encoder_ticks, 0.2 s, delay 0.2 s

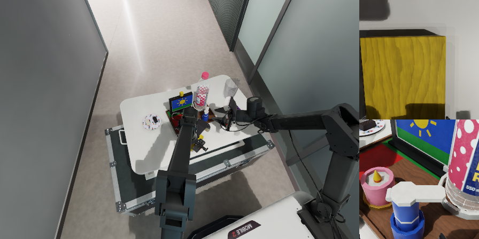R joints 8 119 64 31 -36 -15, 507 -126 72, 63 69 -36, 73 -68 -2, 48. L joints -30 134 113 -55 7 33, 432 30 15, 12 -23 -97, -90 -45 -1, 49. Camera 142 209 709, 52 -20 -83, -37 -93 0
2137,3399,2772,2396,1639,1874,48,1704,3576,3332,1427,2123,2426,49

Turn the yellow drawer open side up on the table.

2085,3324,2793,2209,1586,1977,60,1704,3576,3332,1428,2123,2426,0
